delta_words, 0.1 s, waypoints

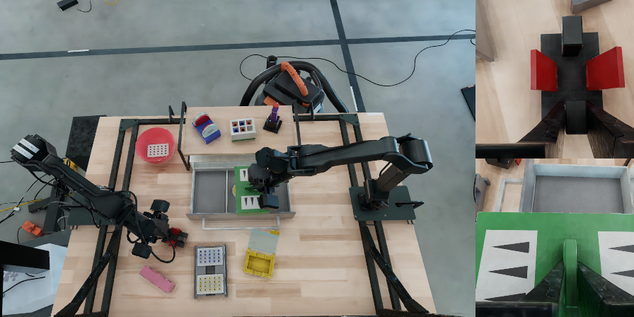R 27 872 314, -61 79 -3, -4 1 100, 8. L -273 984 184, 45 88 -13, -28 0 -96, 14. Camera 1029, -2 90 43, 100 3 0

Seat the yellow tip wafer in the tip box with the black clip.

R near 1 tipaway 0 close 8 L right 2 up 24 near 3 tipleft 1 close 14
